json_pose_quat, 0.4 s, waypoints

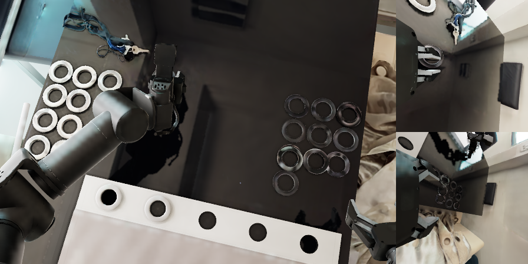R 325 -336 180, 78 21 -58, 28 -96 3, 90. L 565 162 19, 66 8 -74, 11 -99 -1, 30. Camera 185 3 968, 25 6 -97, 22 -98 0
{"right": {"position": [0.325, -0.336, 0.180], "rotation": [0.051, -0.880, -0.132, -0.454], "gripper": 0.090}, "left": {"position": [0.565, 0.162, 0.019], "rotation": [0.022, -0.933, -0.048, -0.357], "gripper": 0.030}}

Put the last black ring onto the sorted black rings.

{"right": {"rotation": [0.052, -0.880, -0.132, -0.454]}, "left": {"position": [0.567, 0.158, 0.018], "rotation": [0.019, -0.932, -0.047, -0.359], "gripper": 0.000}}
